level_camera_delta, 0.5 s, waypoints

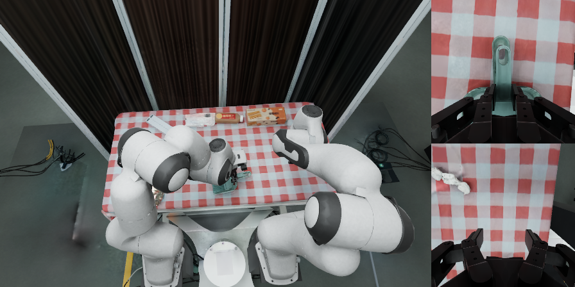R 325 1040 549, 0 100 0, 7 0 -100, 60. L 83 1179 511, 26 96 3, 14 -1 -99, 21. Camera 1236, -1 86 51, 100 1 0

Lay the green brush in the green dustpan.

R500499501499500500501 L503500503501499501479
